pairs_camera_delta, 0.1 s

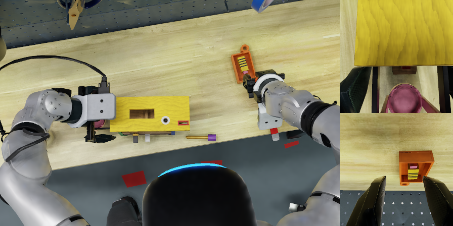R 190 -80 1009, -8 -34 94, -99 17 -3, 42. L -122 10 975, 60 13 79, 2 98 -18, 79. Camera 1029, 0 -17 -99

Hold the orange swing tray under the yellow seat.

R: position x=+0 y=-1 z=+0 rotation rx=+0.2 ry=+0.0 rz=+0.1 | L: position x=+0 y=+0 z=+0 rotation rx=+0.1 ry=+0.0 rz=+0.0 grip=+1
